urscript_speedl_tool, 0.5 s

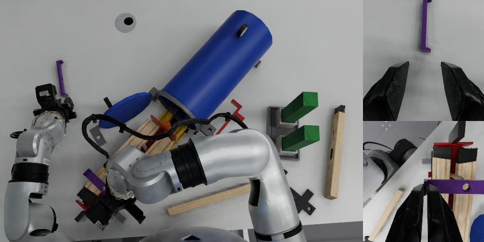R -118 660 -9, -24 92 -30, -74 2 67, 3. L -299 791 232, -16 77 62, 97 1 24, 36. Camera 839, 0 97 23, 100 0 0

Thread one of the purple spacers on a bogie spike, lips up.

speedl(in_tool([-0.001, -0.001, 0.018, 0.02, -0.02, -0.02]), a=5) # right
rq_move(255) # right
speedl(in_tool([0.000, 0.000, 0.000, 0.00, 0.00, 0.00]), a=5) # left
rq_move(144) # left
